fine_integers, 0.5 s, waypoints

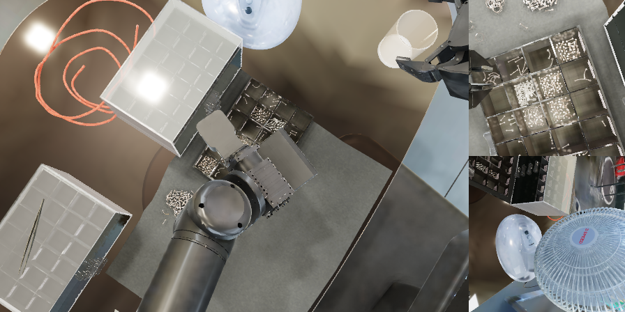R 196 -349 234, 82 10 -56, 14 -99 4, 105. L 247 -36 43, 0 0 -100, -34 -94 0, 13. Camera 234 52 976, 9 -13 -99, -84 -55 0
19572,-34882,23398,-27372,-2247,-14559,10460,24675,-3650,4256,30918,-5384,47,1284

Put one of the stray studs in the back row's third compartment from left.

19610,-34860,23419,-27378,-2244,-14552,10460,26027,-2325,4854,30544,-7571,0,1313
